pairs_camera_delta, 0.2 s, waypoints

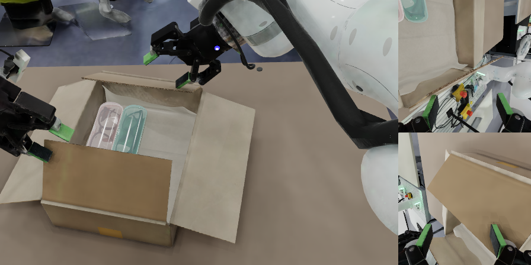R -79 -121 898, -75 43 50, 66 46 59, 87. L -238 26 753, 77 49 41, 62 -41 -66, 86. Camera 826, 0 -62 -78

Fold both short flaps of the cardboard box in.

R: position x=-16 y=+30 z=+15 rotation rx=+0.2 ry=+2.3 rz=-1.8 grip=+1 | L: position x=+20 y=-3 z=+32 rotation rx=+0.4 ry=-2.1 rz=+1.7 grip=+1
